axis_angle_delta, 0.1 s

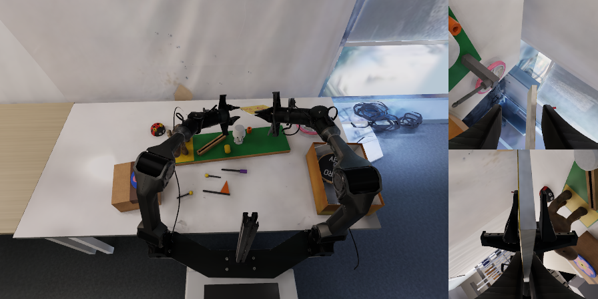R 406 -81 298, 44 82 -37, -59 -5 -81, 4. L 473 3 231, 58 -71 -40, 61 5 79, 35. Camera -196 46 966, 55 1 -84, 0 -100 -1

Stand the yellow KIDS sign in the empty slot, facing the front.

right position: 0.4 -0.2 -0.6; rotation: -0.34 0.53 -0.78 0.9; gripper: 0.0
left position: 0.2 -0.1 0.7; rotation: -0.54 -0.83 -0.13 0.9; gripper: 3.6
